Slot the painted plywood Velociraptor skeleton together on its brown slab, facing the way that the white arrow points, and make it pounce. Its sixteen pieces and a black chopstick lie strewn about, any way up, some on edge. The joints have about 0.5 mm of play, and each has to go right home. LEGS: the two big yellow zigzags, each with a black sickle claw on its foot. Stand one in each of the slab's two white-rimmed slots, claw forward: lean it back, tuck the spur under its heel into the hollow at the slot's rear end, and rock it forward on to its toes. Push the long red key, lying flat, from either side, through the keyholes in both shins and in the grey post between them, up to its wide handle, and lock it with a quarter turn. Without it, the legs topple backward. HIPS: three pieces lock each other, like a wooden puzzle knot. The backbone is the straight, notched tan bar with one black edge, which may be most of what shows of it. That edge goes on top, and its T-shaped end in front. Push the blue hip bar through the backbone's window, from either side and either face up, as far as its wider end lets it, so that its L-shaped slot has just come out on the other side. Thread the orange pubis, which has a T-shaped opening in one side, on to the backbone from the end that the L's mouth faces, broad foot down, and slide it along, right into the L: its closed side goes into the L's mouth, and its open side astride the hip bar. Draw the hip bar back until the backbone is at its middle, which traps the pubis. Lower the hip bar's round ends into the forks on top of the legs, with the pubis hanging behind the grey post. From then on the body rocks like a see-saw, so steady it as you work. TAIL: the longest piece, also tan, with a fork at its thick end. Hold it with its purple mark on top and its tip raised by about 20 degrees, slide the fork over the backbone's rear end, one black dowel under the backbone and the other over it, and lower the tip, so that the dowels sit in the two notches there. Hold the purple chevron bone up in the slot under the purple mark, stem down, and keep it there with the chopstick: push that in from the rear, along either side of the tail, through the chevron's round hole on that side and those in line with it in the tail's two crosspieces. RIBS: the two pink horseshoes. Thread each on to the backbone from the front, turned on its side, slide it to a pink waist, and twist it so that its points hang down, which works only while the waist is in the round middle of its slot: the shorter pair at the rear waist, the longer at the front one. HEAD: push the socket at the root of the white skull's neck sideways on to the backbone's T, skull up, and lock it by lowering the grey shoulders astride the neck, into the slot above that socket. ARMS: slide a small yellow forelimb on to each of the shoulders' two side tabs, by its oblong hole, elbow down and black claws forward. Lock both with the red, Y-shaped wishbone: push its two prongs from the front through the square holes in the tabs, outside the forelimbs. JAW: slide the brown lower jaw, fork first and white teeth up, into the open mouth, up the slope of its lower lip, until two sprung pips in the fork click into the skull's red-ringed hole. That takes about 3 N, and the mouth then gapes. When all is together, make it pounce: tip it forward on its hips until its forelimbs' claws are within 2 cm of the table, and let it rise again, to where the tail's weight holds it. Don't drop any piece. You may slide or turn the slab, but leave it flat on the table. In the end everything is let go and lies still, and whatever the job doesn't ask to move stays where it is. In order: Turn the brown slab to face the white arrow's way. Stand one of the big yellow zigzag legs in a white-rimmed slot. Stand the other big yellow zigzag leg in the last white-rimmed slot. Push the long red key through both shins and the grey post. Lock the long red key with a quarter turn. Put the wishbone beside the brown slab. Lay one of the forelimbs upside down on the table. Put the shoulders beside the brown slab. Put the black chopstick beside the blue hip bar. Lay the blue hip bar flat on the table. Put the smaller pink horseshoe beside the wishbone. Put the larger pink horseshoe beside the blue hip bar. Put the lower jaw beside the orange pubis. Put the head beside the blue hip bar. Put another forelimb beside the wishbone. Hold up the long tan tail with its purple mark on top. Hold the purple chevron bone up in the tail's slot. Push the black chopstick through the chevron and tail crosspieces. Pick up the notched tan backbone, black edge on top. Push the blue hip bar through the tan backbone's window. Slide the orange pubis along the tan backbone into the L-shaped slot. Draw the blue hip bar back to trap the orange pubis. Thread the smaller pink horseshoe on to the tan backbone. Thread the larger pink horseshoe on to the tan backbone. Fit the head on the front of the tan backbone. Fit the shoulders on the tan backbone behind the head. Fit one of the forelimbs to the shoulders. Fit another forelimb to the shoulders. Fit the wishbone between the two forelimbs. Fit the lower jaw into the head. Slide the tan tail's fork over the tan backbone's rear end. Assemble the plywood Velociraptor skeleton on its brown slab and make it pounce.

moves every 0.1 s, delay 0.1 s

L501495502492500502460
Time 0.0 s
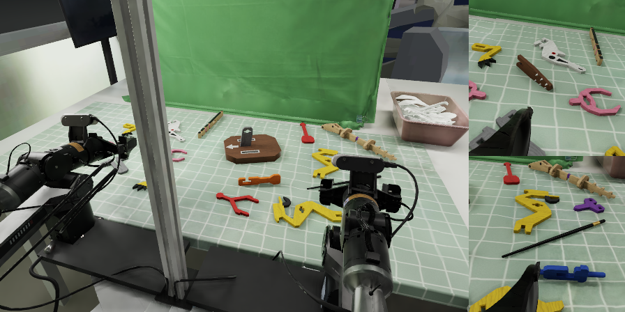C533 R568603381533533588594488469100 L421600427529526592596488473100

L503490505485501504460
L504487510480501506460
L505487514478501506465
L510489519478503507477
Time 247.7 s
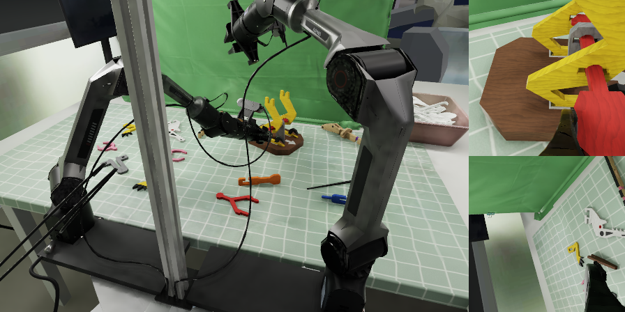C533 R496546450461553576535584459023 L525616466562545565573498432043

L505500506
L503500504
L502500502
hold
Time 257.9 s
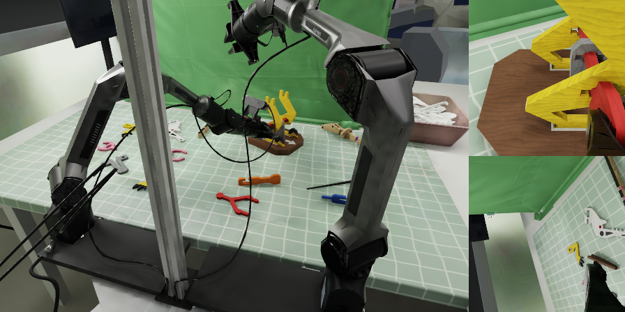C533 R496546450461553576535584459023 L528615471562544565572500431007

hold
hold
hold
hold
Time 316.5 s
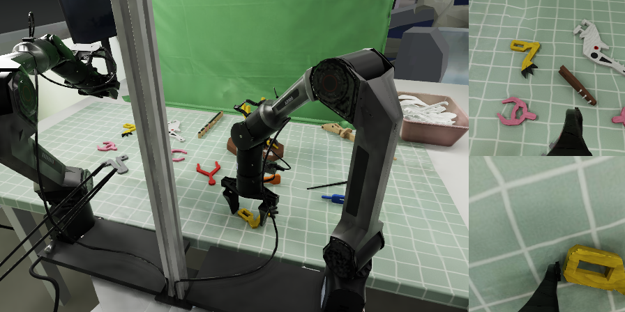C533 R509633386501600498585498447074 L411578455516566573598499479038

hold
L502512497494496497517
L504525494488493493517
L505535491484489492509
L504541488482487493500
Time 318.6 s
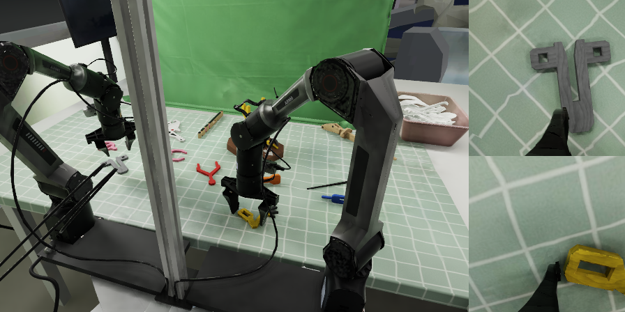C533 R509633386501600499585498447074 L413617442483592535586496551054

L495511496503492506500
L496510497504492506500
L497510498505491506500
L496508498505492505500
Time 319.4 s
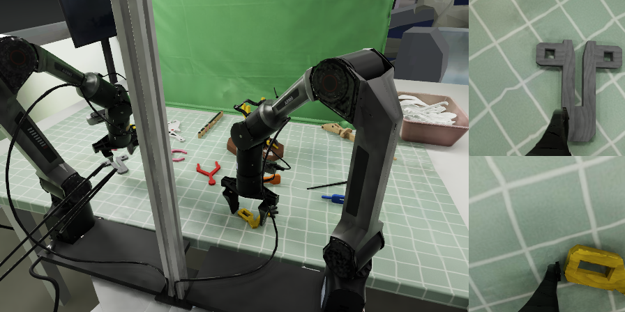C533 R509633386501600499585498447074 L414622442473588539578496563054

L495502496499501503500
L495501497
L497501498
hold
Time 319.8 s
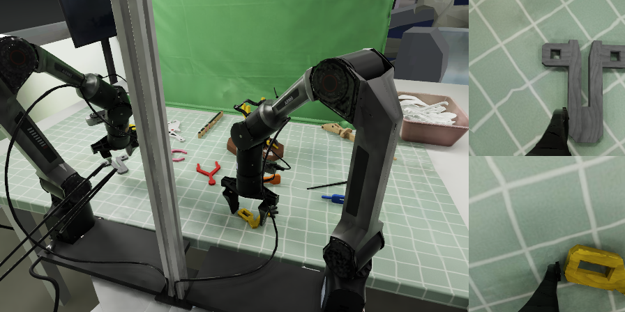C533 R509633386501600499585498447074 L413622441471588539578498562054

hold
hold
hold
L497509504
L495516507
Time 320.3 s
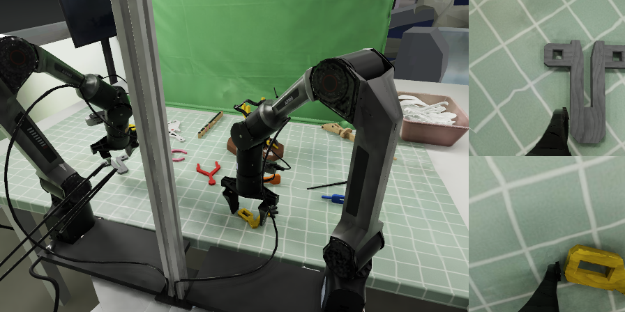C533 R509633386501600499585498447074 L412622441470587538578499562054

L497516507
L498515508
L498513508
L498513507
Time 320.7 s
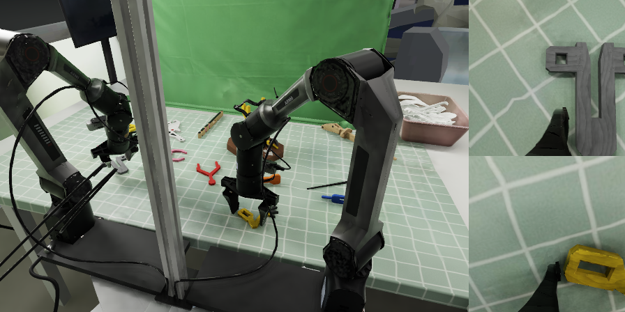C533 R509633386501600499585498447074 L411627442470587538579500562054

L499512506
L500509505
L500508504
L500508504
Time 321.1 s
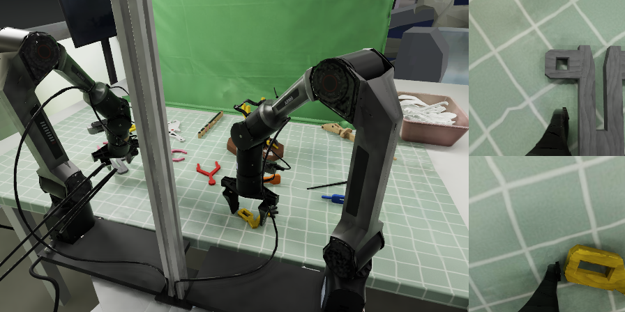C533 R509633386501600499585498447074 L410631444470587538579500562054

L499509503
L499509503
L500507502
L501504502
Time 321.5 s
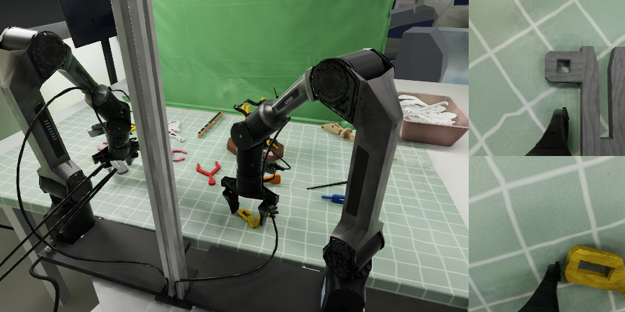C533 R509633386501600499585498447074 L409633444470587538579500562054

L501502501
L501502500
L501502500
L501502500
hold
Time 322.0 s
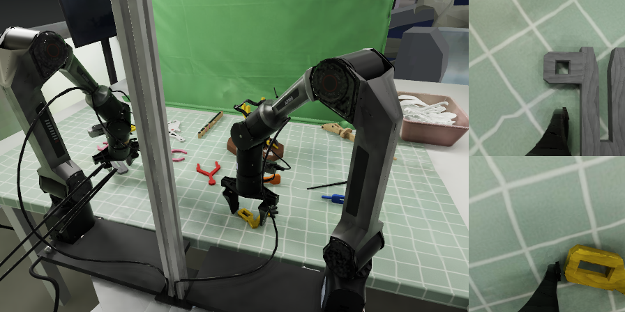C533 R509633386501600499585498447074 L409633445470587539579500562054

hold
hold
hold
L501501500500500500460
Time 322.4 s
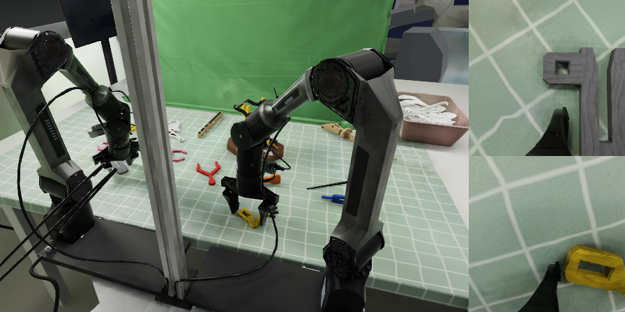C533 R509633386501600499585498447074 L409633445470587539578499562054

L501501500500500500460
L501501499500500499460
L500501499500500500469
L501501499500500500469
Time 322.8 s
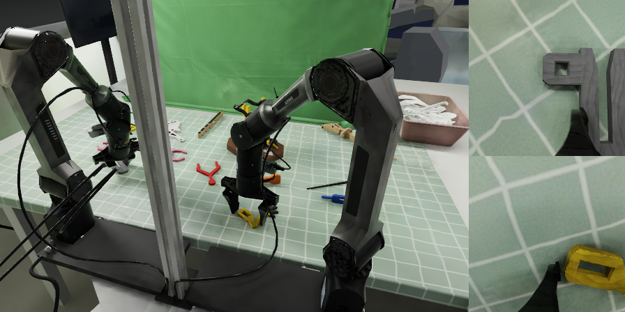C533 R509633386501600499585498447074 L409633445470587539578499562031

L500501499500500500469
hold
hold
hold
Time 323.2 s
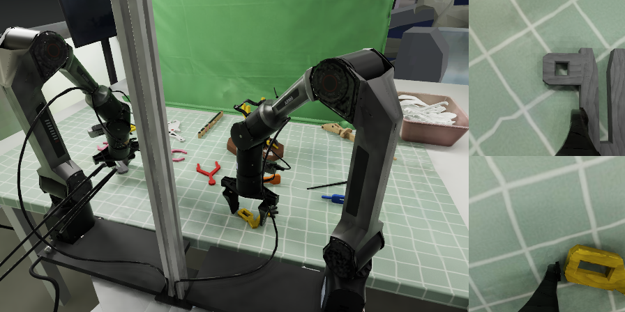C533 R509633386501600498585498447074 L409633445470587539578499562031

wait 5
R500488500 L500488500
R499474501 L500475500
R502467503501500502500 L513470507501505500490
R504465505502500503500 L524470515502510501490
R505472505502499503500 L527476517502511501490
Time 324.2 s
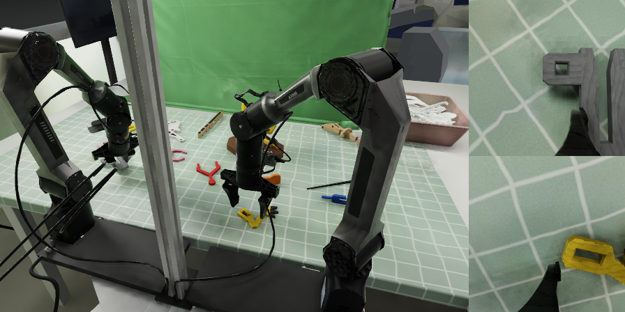C533 R509627387501600498585498447074 L411629445472588539580499560031

R514476513504499506500 L532478517502513501490
R522478521507498508500 L536480515502513501490
R527479527509498510500 L540481515502515501490
R530480526511497509500 L542482512502515501490
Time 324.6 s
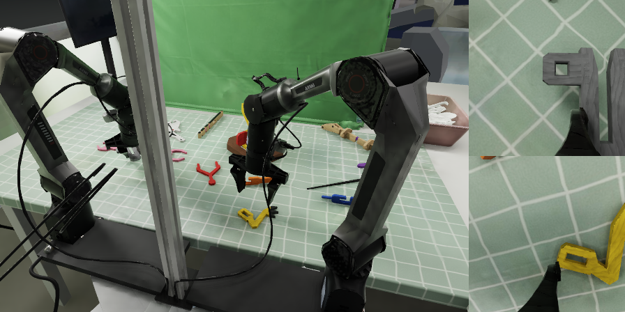C533 R514619392495600502585505448074 L422624450478587544588498547031

R532481524512497508500 L543483510501515501490
R532481523513497507500 L544483508501515501490
R522486516510498505500 L530486506501510501490
R523486514511498504500 L530486503501510501490
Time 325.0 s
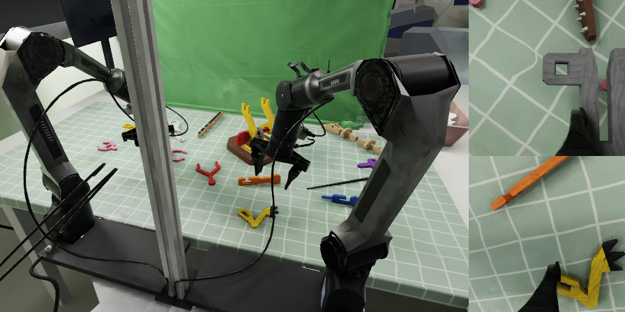C533 R524614400487598513585517451074 L436620453486587548595498531031

R527484514512498503500 L534485501501511501490
R533481517515498502500 L542483501501514500490
R524485513512498501500 L531486501501510500490
R525485511512499500500 L531486499501510500490
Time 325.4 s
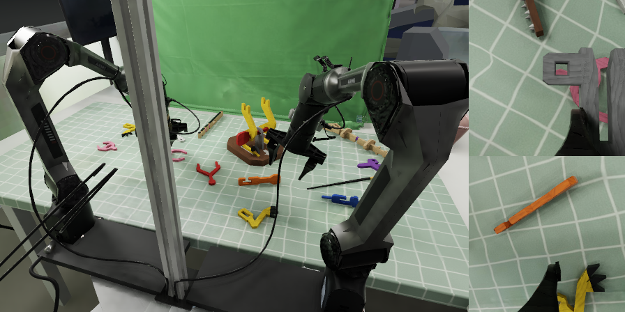C533 R533609404484596523586525454074 L447618453492586550598499518031

R530483510513499499500 L535485496501511500490
R536480512516499498500 L542483494502514500490
R526485509513499498500 L531486496501510500490
R527484507513499496500 L531486494501510500490
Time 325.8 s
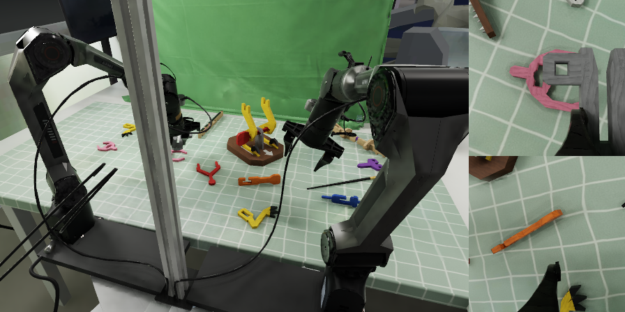C533 R543605407485593534586529458074 L458615451499586551600498505031

R531483505513500495500 L534485491501511500490
R538479506515500493500 L541483488501514500490
R527484505512500495500 L530485491501510500490
R527484502512501494500 L530485490501510500490
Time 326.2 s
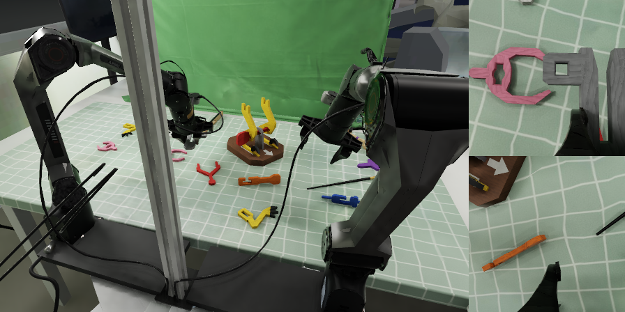C533 R553600409489589544588529462074 L469612448505586551600499492031

R530483500512501492500 L532485487501511500490
R537479499514502490500 L539483483501514500490
R527484500511501492500 L529486488501510500490
R526484498510501491500 L529486487500510500490
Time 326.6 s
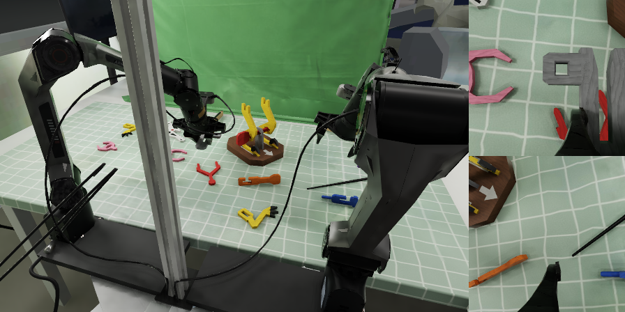C533 R562595409496584554590527465074 L479610444511586550598499479031

R529483496510502490500 L532486485500511500490
R534480494511503488500 L539484480500514499490
R525484496509502490500 L529486485501511499490
R525484494508502489500 L529487485500511499490
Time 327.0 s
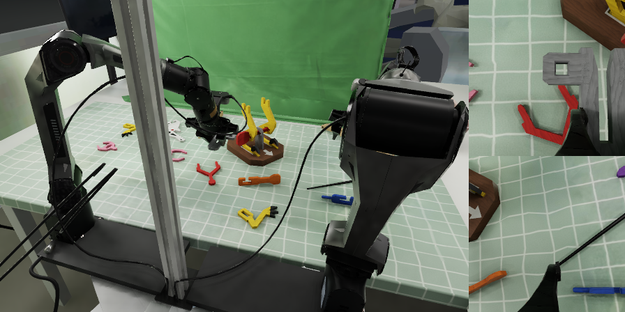C533 R571591407505580560591521465074 L489608439517586548594499467031

R527483492508503488500 L533488484500512500490
R532480489509503486500 L540487480500514500490
R523484493508502489500 L530488485500511499490
R523484491507503488500 L530490486500511499490
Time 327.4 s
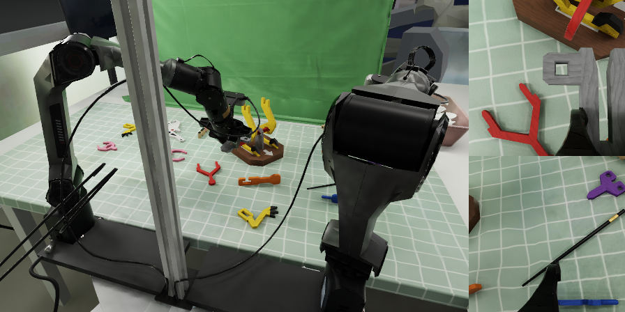C533 R580586405514575565593513465074 L499607434523586545589500455031

R525482488506504487500 L534491487500513500490
R529480485507505485500 L541491485499515500490
R521484490505503489500 L545495490499516500490
R511490495504502493500 L545499496499516500490
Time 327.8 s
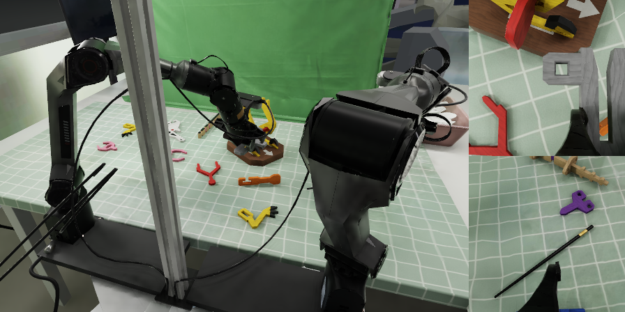C533 R587582401525569568593503462074 L510607430528587540582500443031

R505494498503501496500 L544502500499516500490
R503495499503501497500 L542505507500515499490
R503495499503501498500 L541506513500514498490
R503495499503502498500 L540507519500513497490
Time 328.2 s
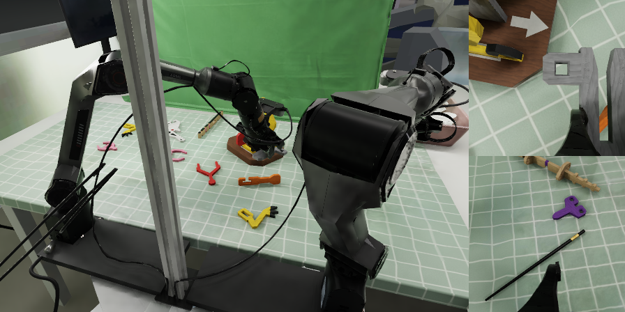C533 R588581400527568568593501463074 L523612429532589533571501430031

R502496499502502498500 L529500514500510497490
R502498500 L528501515501510496490
L530502517502511495490
L536506521502513494490
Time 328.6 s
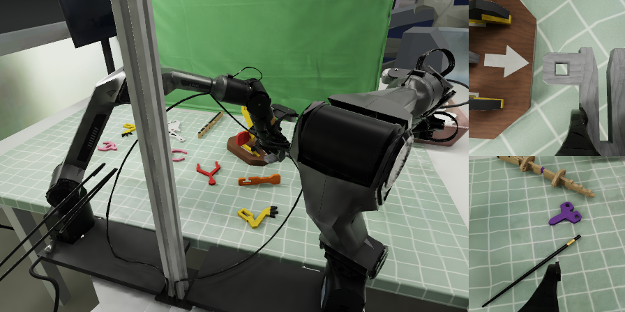C533 R589580400530565570592500461074 L532618434535589529563500422031

L527501516502509495490
L524500516502509495490
L522498516502508495490
L523498515503509494490
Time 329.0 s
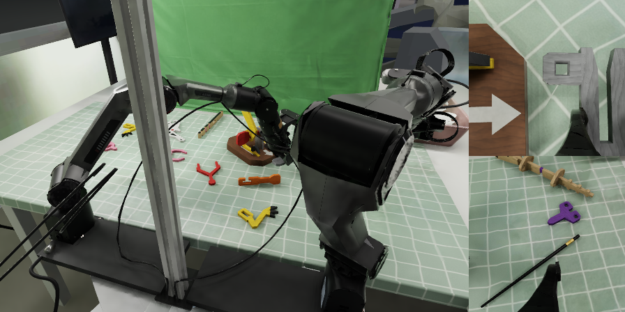C533 R590580400530566569592500461074 L540624440539588525554500416031

L520497514503507494490
L518495512503506495490
L514493509502504495490
L511492505501502495490
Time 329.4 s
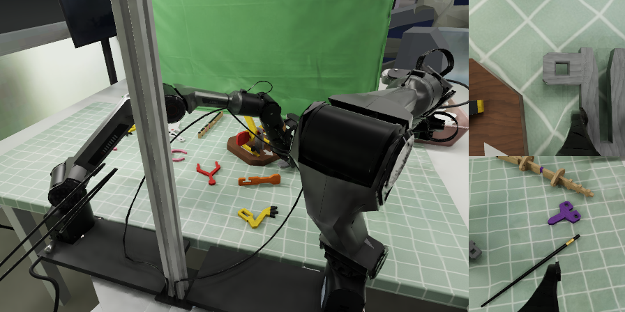C533 R589580400530566569592500461074 L544629443542588523548500412031

L508493504501501496490
L508493503501501496490
L507493503502501496490
L507492504502501495490
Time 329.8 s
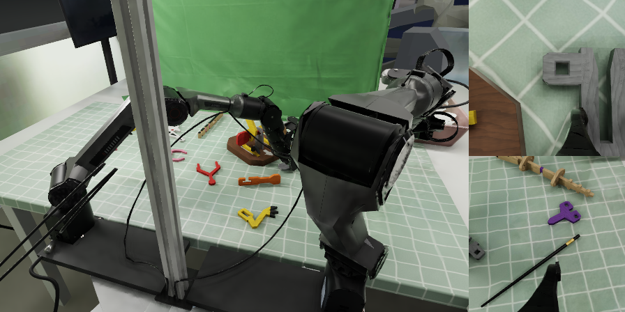C533 R589580400530566569592500461074 L545632444543588522547500412031

L507490503501501496490
L505489503501500496490
L505488503501500497490
L505488503501500497490
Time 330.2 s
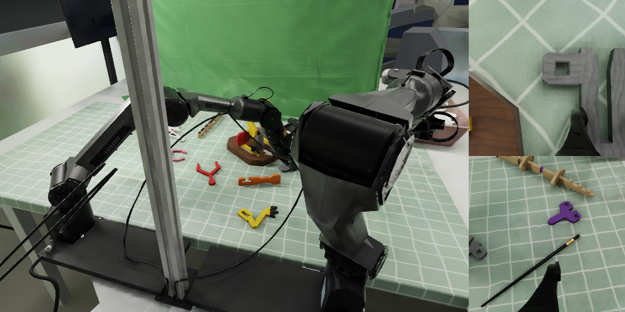C533 R589580400530566569592500461074 L546633444544587523546500411031

L504487503501501497490
L504487503501501497490
L504488502501500497490
L504489502
L504490501
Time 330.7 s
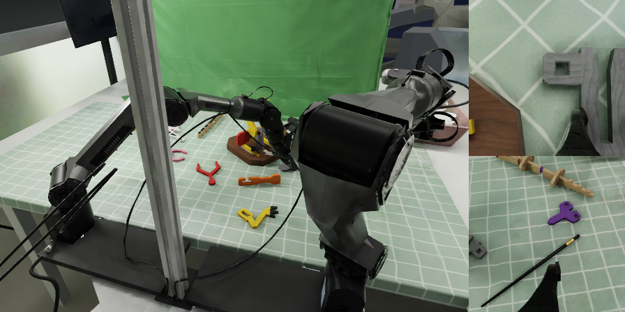C533 R589580400530566569592500461074 L546633444545587523546499411031

L503492501
L502494500
L501497500
hold
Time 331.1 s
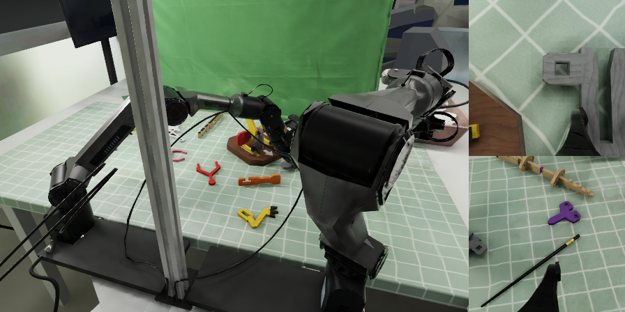C533 R589580400530566569592500461074 L547630445546586523546499411031

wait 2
L500503499
L500505498
L500507499
L499510499
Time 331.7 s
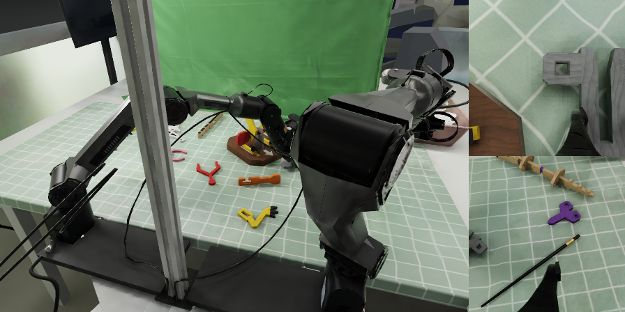C533 R589580400530566569592500461074 L547630445547585524546499411031

L498511499
L497513498
L497513498
L497514498
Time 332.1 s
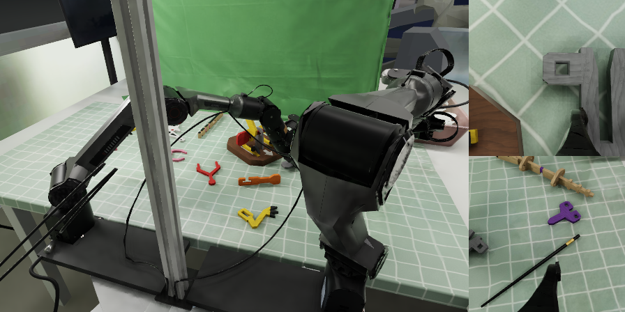C533 R589580400530566569592500461074 L547630445548584524546499411031

L497512498
L497512498
L497512498499500503490
L497512498499500503490
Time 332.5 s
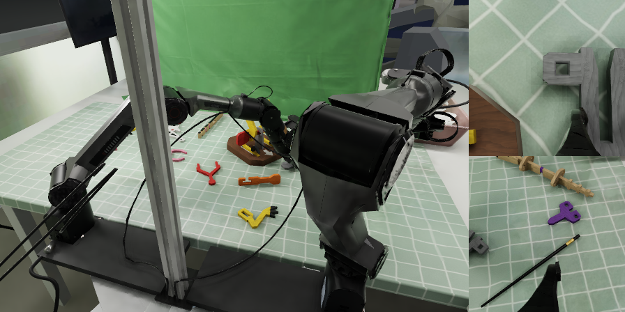C533 R589580400530566569592500461074 L548631445548584524546498411031

L497511498
L497508499
L498505499
L498503499
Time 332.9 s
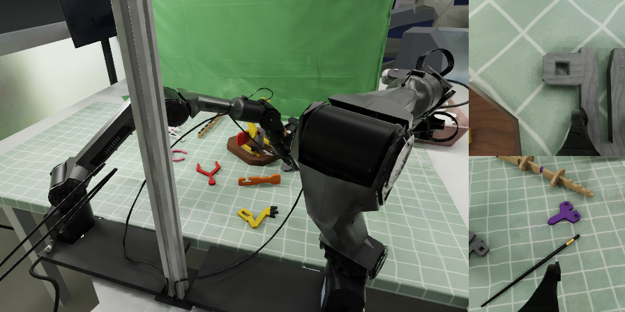C533 R589580400530566569592500461074 L547633445547585523547498412031

L498503499
L498503499
L499503499
L499503499
L499503499
L499502499
L499502499
L499502499
L499502499
L499502500
L499502500
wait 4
L500501500500501500514
L500501500500500500511
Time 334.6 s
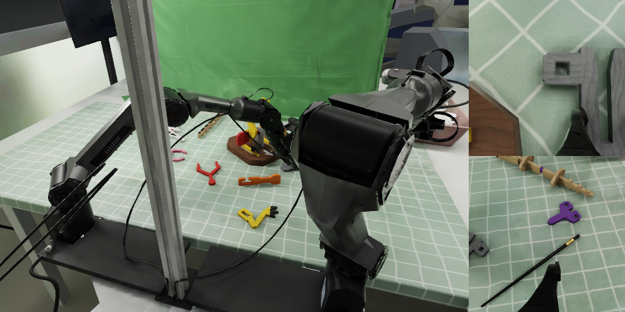C533 R589580400530566569592500461074 L547633445547585523547499412032

L500501500500500500510
hold
hold
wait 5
R500505506498502507460 L495488498
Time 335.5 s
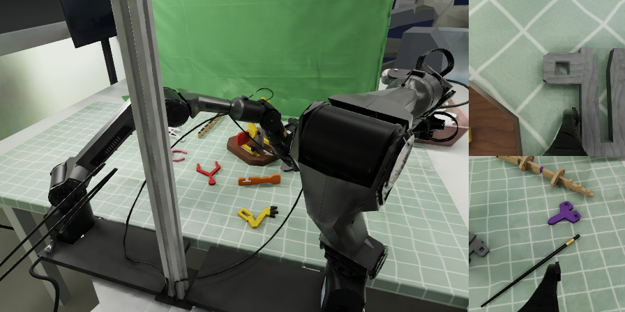C533 R589580400530566569592500461074 L547633445547585523547499411041

R501510512495504514460 L491475496
R502513517493507518471 L489466490497499499500
R501517518492508520490 L490456486495498497500
R501519517491509519500 L496451477490495494500
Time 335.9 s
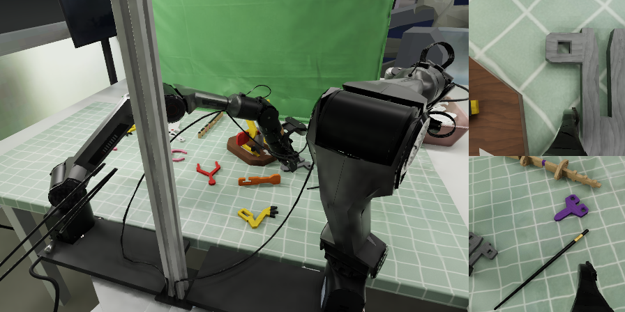C533 R590583404524572565589510455033 L543631443543587522547498412041

R500519516491509518500 L499453469486493493500
R500513511493507513500 L502464472488494493500
R500513510492507512500 L501466470486494494500
R500515511491507512500 L501464467484493494500
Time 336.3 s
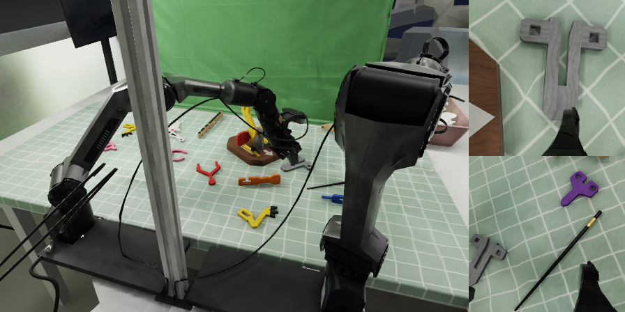C533 R590589409516581556581522446032 L541621435545588513552486416041

R499514510492507511500 L500466471486494494500
R499515509492508511500 L498459472487495493500
R499515509491508510500 L496454474487496491500
R499515509491508510500 L495453476488496491500
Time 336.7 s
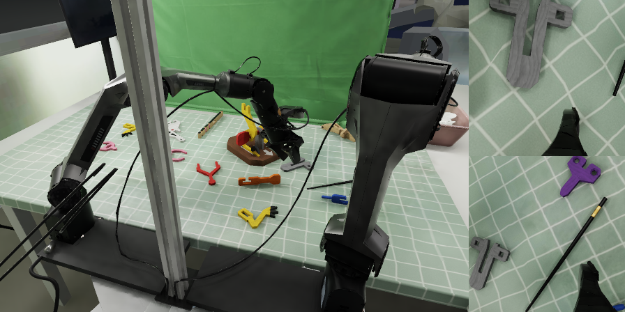C533 R590594412511587548573526437032 L540614426547588502557472423041

R499516509491508509500 L492452493495498489500
R499516508491509509500 L488453511502500488500
R499517509490509508500 L485453522507501487500
R499512505493506506500 L491461522507500489500
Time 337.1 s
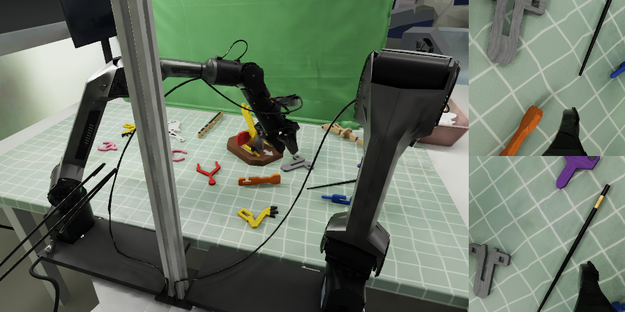C533 R590599415506592539564527428032 L535604422553585497555463425041

R499513505492507505500 L491463526511500489500
R499515506491508506500 L489464530514501489500
R500517507490510506500 L487464532516502489500
R499519507489511506500 L484462537518502489500
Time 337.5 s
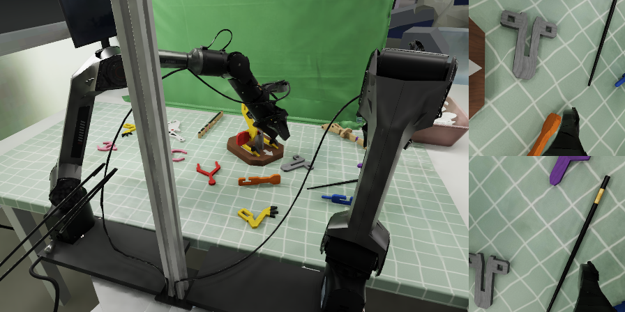C533 R590604418504595531555524420032 L531597430559581503551466421041

R498521507489512506500 L481461537519501490500
R499519506489511505500 L482463533518501491500
R499520505489511504500 L480463533518501492500
R498520505489511503500 L477464534520501492500
